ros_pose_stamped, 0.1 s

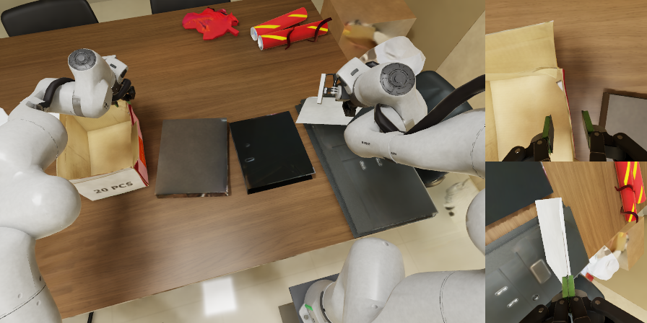R 564 -515 357, 53 -17 -83, 79 -24 56, 1. L 845 231 227, 37 3 -93, 7 -100 0, 41. Camera 53 -45 1070, 45 -11 -88, -24 -97 0
right_pose: {position: {x: 0.5641, y: -0.5146, z: 0.3568}, orientation: {x: 0.769, y: 0.568, z: 0.170, w: 0.239}}
right_gripper: {position: 0.0012}
left_pose: {position: {x: 0.8448, y: 0.2305, z: 0.2274}, orientation: {x: -0.982, y: -0.035, z: -0.188, w: 0.007}}
left_gripper: {position: 0.0406}

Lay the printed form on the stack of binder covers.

right_pose: {position: {x: 0.5762, y: -0.5505, z: 0.3536}, orientation: {x: 0.756, y: 0.587, z: 0.178, w: 0.231}}
right_gripper: {position: 0.0003}
left_pose: {position: {x: 0.8449, y: 0.2306, z: 0.2275}, orientation: {x: -0.982, y: -0.034, z: -0.188, w: 0.007}}
left_gripper: {position: 0.0404}
